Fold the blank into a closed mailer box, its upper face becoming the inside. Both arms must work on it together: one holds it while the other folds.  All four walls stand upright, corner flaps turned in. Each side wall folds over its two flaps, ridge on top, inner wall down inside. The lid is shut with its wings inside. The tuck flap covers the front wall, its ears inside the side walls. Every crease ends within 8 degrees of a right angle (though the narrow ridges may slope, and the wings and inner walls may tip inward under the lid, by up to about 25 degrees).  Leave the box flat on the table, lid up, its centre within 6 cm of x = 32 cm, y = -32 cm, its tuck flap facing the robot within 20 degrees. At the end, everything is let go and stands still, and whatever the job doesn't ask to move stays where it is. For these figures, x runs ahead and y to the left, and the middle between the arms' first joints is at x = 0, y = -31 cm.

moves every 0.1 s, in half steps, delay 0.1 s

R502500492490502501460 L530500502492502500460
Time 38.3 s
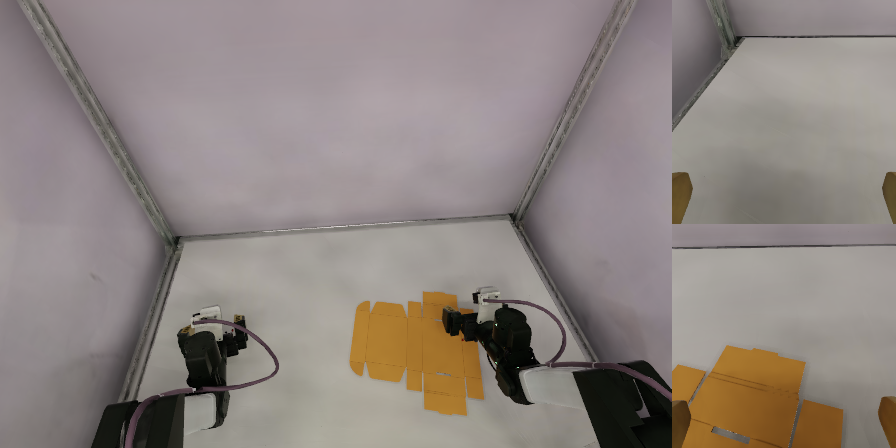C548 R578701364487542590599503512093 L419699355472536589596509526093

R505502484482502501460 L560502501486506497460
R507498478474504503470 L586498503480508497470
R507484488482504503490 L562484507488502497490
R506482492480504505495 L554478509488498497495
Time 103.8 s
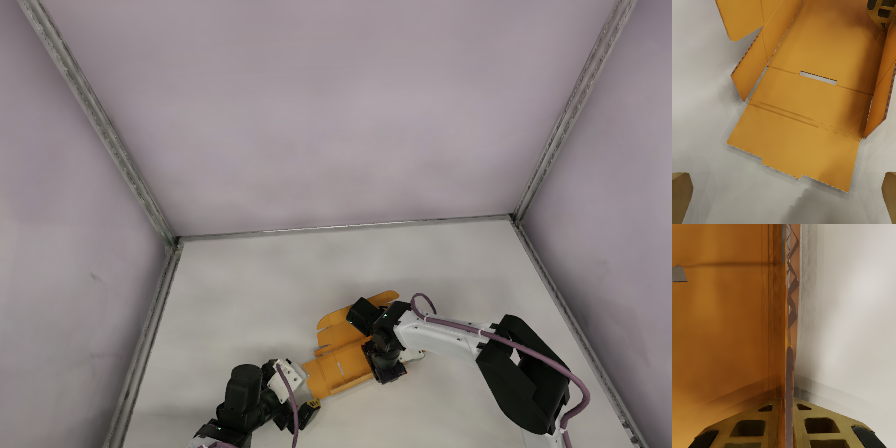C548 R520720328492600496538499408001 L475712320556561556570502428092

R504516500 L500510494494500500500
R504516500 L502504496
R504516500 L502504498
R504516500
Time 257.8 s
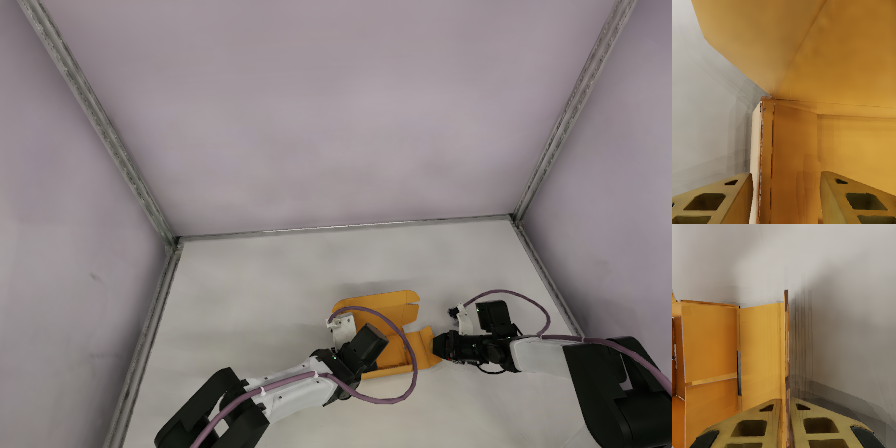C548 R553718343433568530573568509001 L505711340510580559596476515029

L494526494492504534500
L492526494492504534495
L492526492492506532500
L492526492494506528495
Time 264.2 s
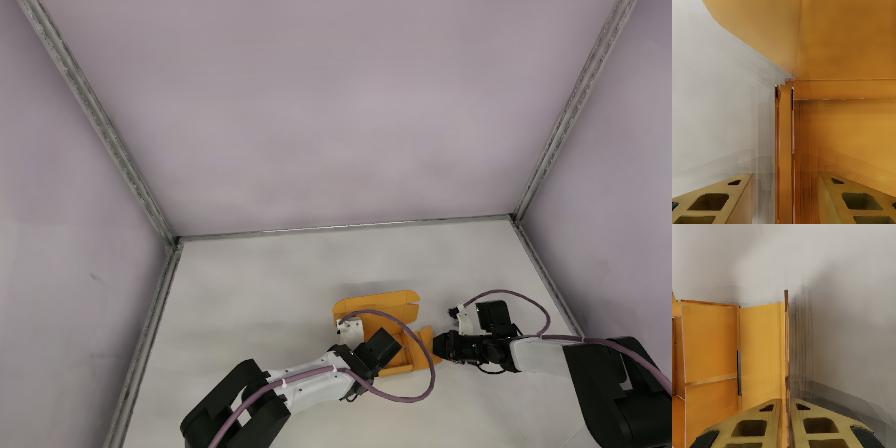C548 R553718343433568530573568509001 L502715338492583556599500513028

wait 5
L502498500
L500494502
L500486502
L500480500
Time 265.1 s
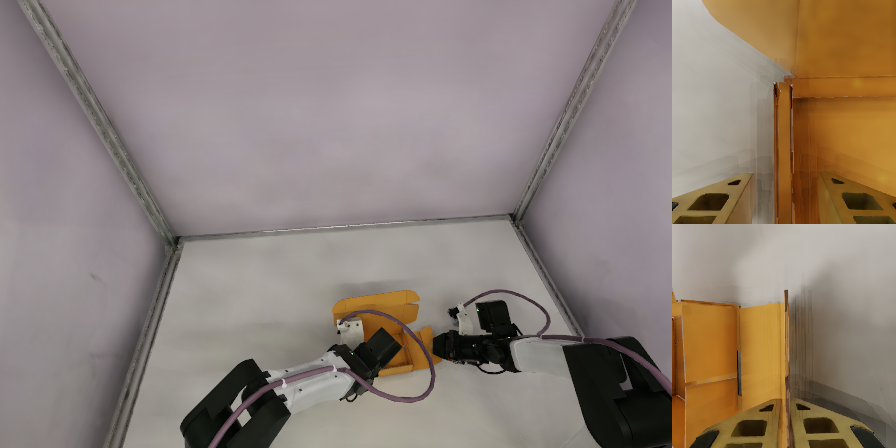C548 R553718343433568530573568509001 L502715338493583555599500513028

L500470500
L500464498
L500452494
L501444490
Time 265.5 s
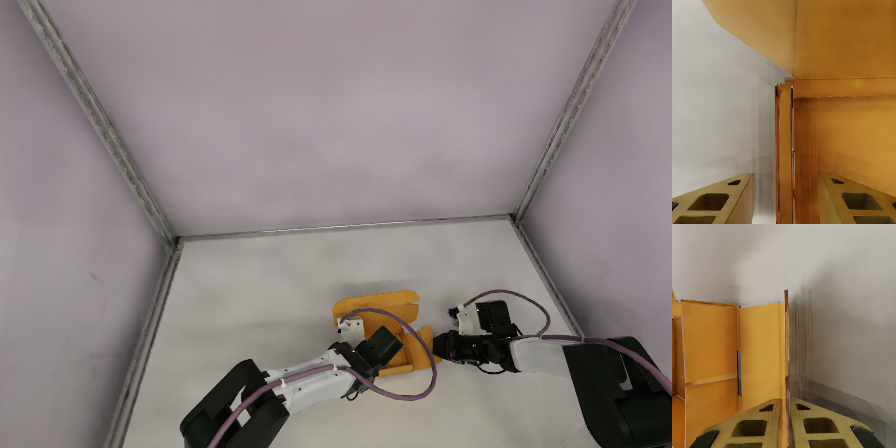C548 R553718343433568530573568509001 L502713338492584554599502512028

L477448485508506494520
L453460481513514491520
L445478479519526487511
L455488488523536483500
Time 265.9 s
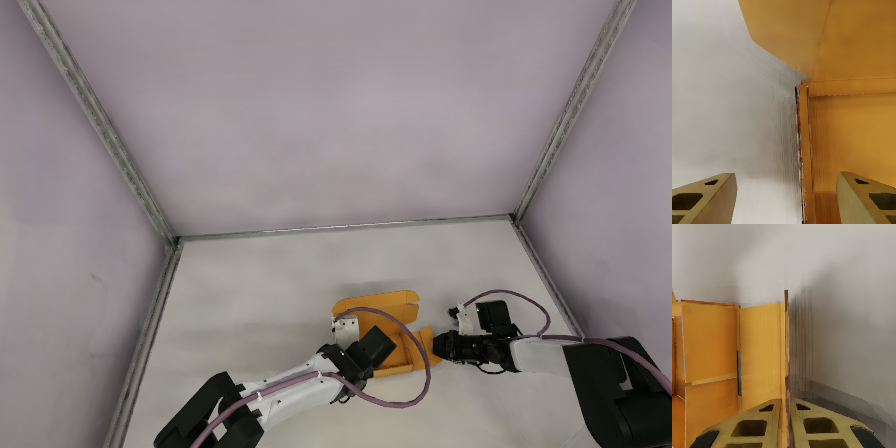C548 R553718343433568530573568509001 L498707335495583556600500508047

L474488501529544478500
L490482507533548474500
L498474508538552472500
L501468510540552470500
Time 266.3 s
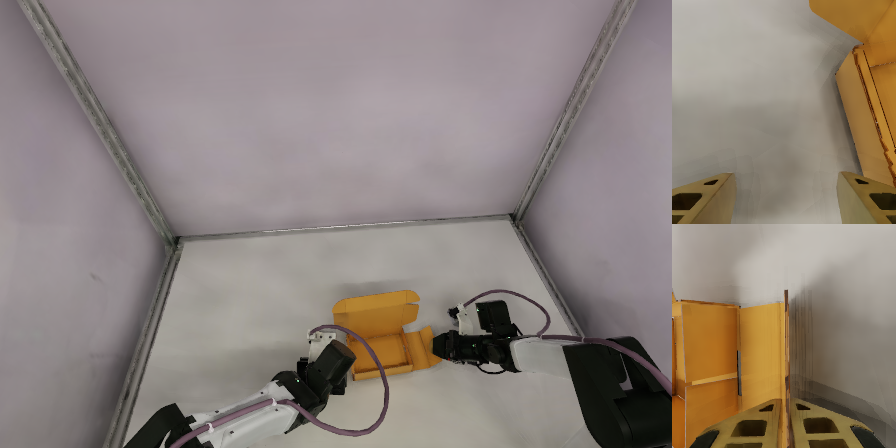C548 R553718343433568530573568509001 L488709331508579560600495493047

L502464508540554470500
L502462508542556468500
L503460512542558468500
L507458514544560468500
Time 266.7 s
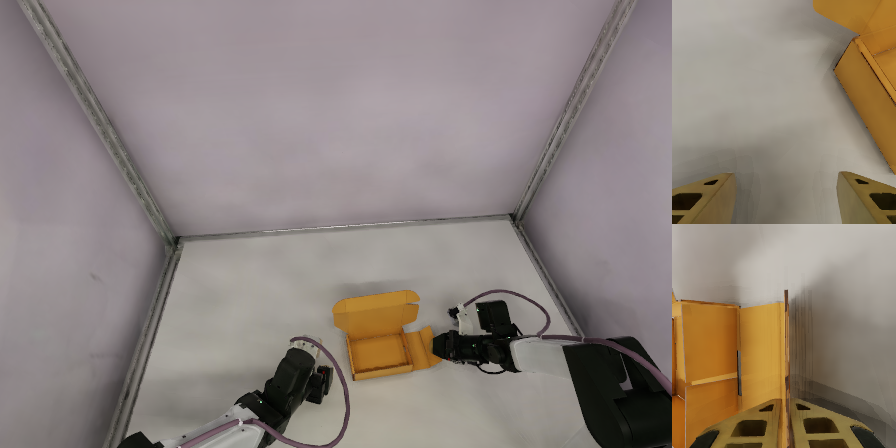C548 R553718343433568530573568509001 L481710331531569565594486470047

L519454525546562468500
L526454531548564469500
L534462534546566470500
L534464530546566472500
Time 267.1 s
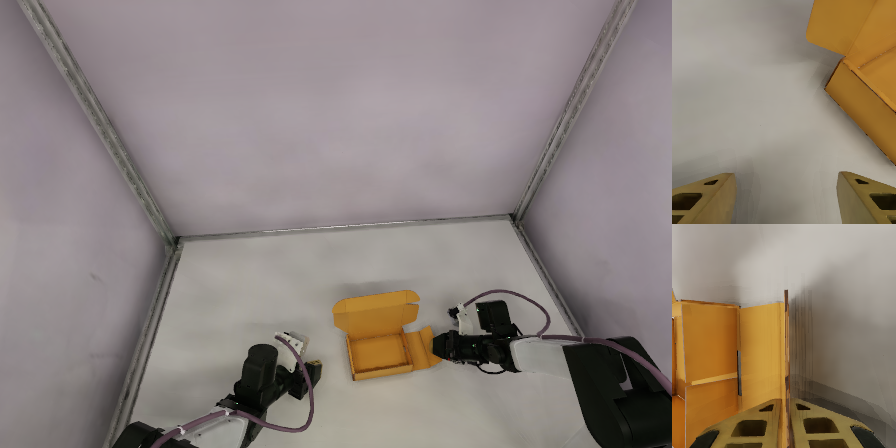C548 R553718343433568530573568509001 L478710335552556564584480449047

L536454532550566471500
L536442540554564471500
L532440540556564471500
L528446534552562473500
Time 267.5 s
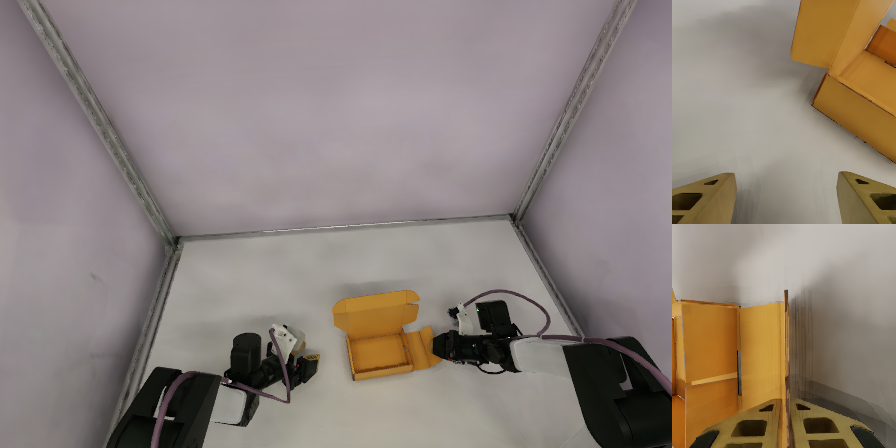C548 R553718343433568530573568509001 L480711342573542554566478428047

L525456513541548478500
L522464505537546480500
L518470499533544482500
L512476509531540484500
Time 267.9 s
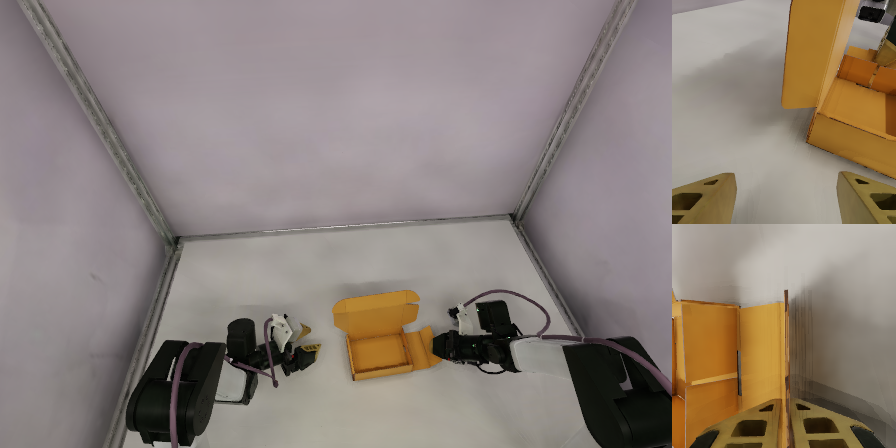C548 R553718343433568530573568509001 L482707347586526543548485413047

L508480498523530487500
L508484492521528489500
L506488494519528489500
L504492502519530489500
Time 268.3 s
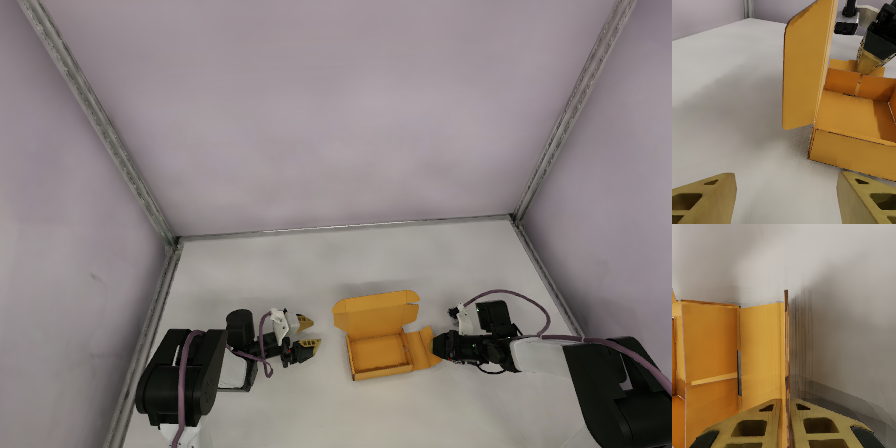C548 R553718343433568530573568509001 L483705350592518534536491407047

L502494502519530487500
L502496494515526489500
L503500486510520493500
L503498482508514494500
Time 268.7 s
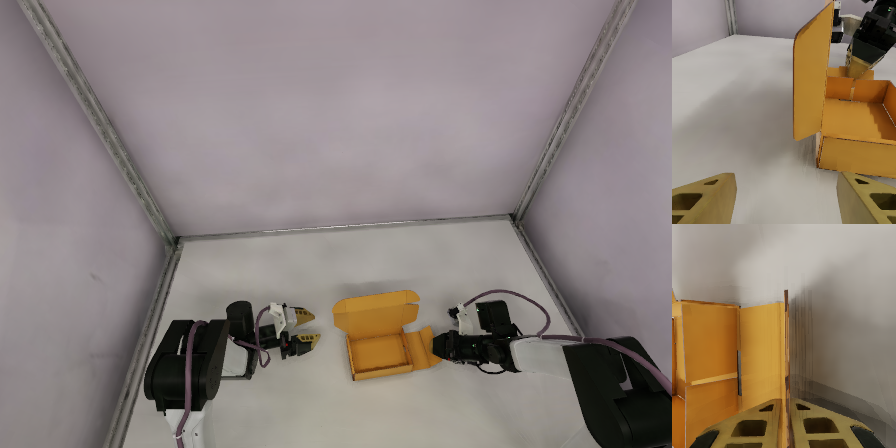C548 R553718343433568530573568509001 L483705353596512526527496404047

L501498484506510496500
L501498486504508496500
L501500488504508496500
L501502490504506496500
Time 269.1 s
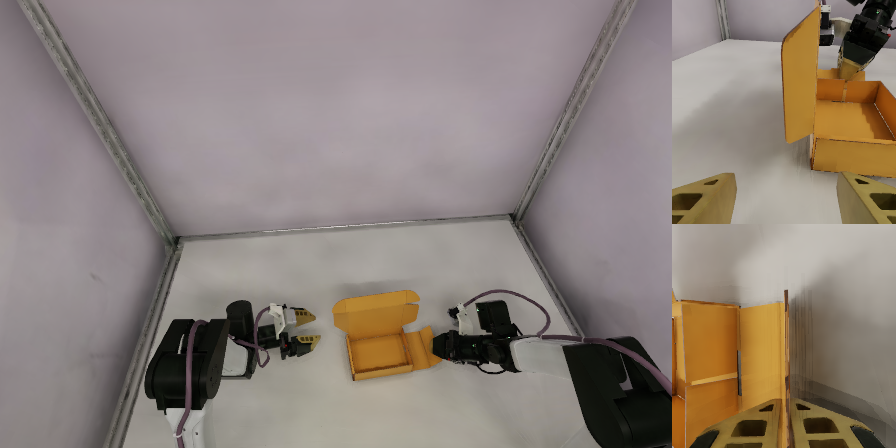C548 R553718343433568530573568509001 L483704352597511523523497403047

L498502494
L498502496
hold
hold
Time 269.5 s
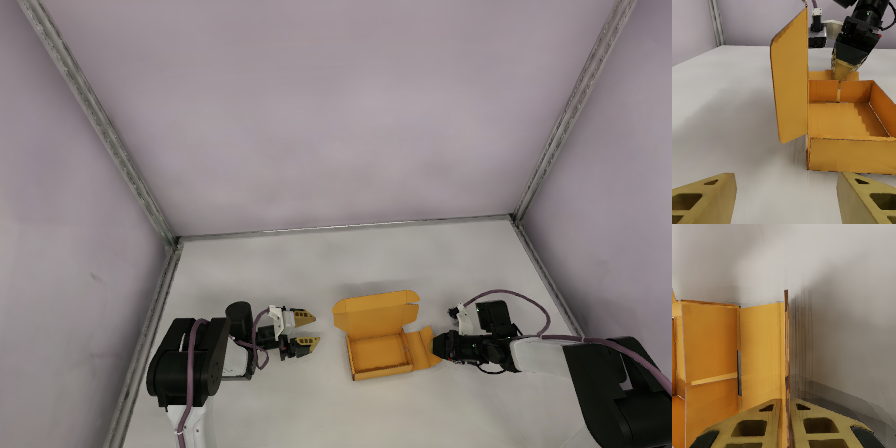C548 R553718343433568530573568509001 L483704351597509521521500402047

hold
L500504498
L500504498
L500504498
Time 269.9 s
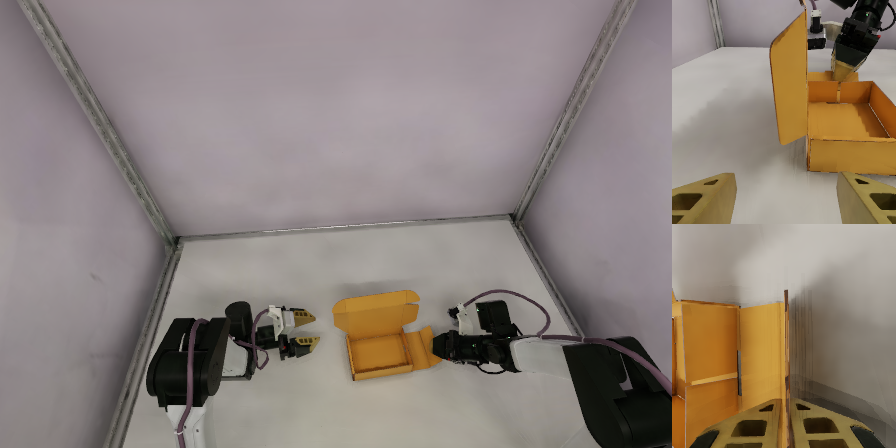C548 R553718343433568530573568509001 L483704351597509521521500402047

L500504498
L500504498
L500504498
L520504501498504500500
L540504504498508500500
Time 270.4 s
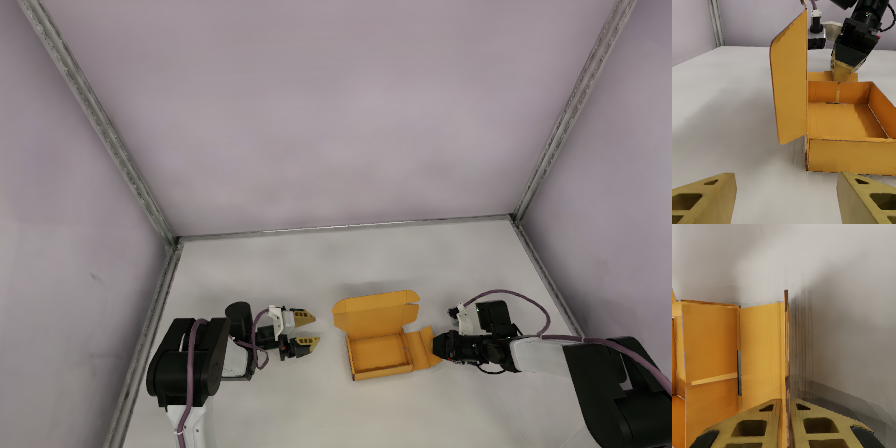C548 R553718343433568530573568509001 L483704351597509521521499402047

L558502507500514498500
L569494514504516498500
L565488518508512498500
L555488519508504498500
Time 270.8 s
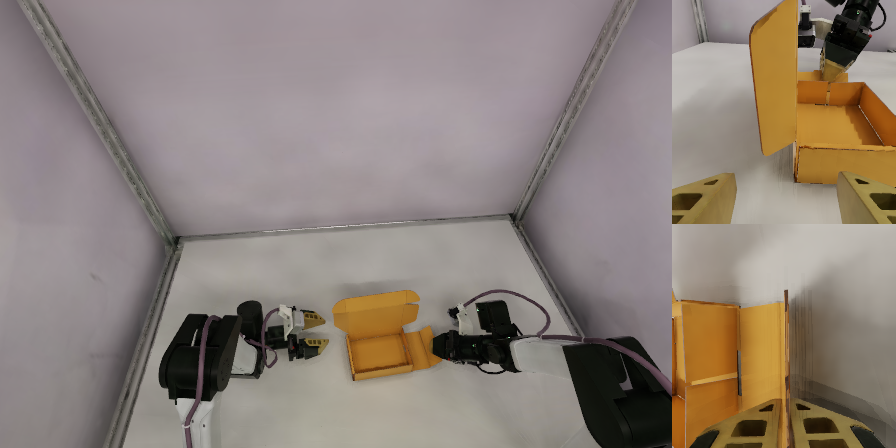C548 R553718343433568530573568509001 L490706350599508514514495401047

L549490519506498500500
L547490521506496500500
L539488522508496500500
L531486524508496500500
